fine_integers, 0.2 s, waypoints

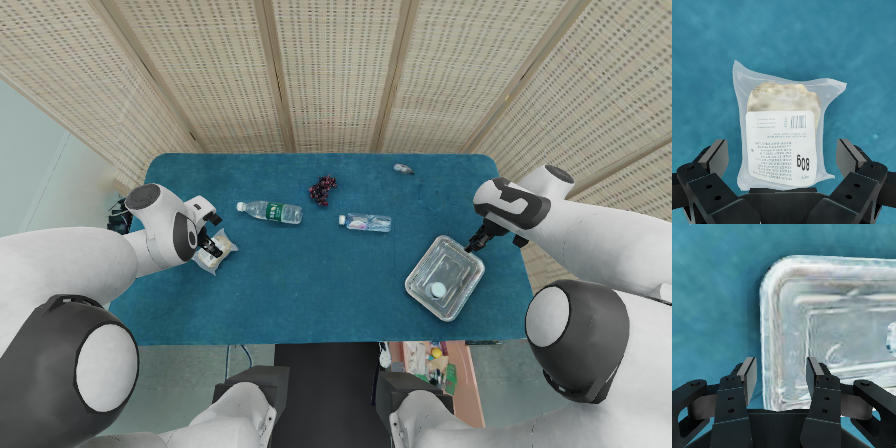R 501 -433 76, -21 16 -97, -76 59 26, 40. L 454 417 77, 0 0 -100, -60 -80 0, 85. Camera 216 20 891, 38 0 -93, 4 -100 2
50127,-43261,7602,13171,-26972,-3525,4006,45422,41661,7718,-29772,9965,51,8494

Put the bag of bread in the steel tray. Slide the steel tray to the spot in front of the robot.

50155,-43312,7267,13165,-26987,-3499,3989,45335,41770,7169,-29757,9990,40,8493
